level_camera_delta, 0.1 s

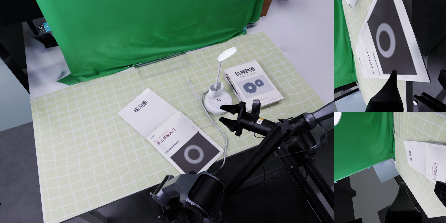R 215 833 491, -79 30 53, 6 90 -42, 52. L 106 1024 283, -19 59 78, 13 80 -58, 70. Camera 1040, 0 86 51, 100 0 0

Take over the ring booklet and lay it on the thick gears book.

R500500500500500500499 L487500503502497504500
